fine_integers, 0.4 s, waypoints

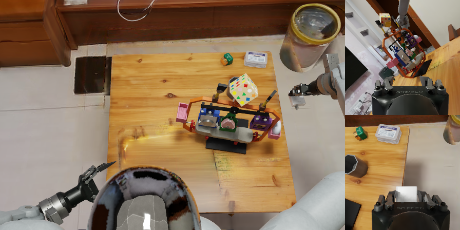R 613 -488 103, 32 20 -93, 14 -98 -17, 50. L 289 140 184, 56 -82 -11, -68 -37 -63, 63. Camera -64 -32 1318, 44 0 -90, 0 -100 0
61331,-48815,10256,-29053,-1608,-5001,4969,28945,13993,18361,14896,-16316,19530,6270

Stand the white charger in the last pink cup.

57210,-51452,12124,-28504,-661,-5053,832,28718,11727,17094,14157,-16452,20038,6236
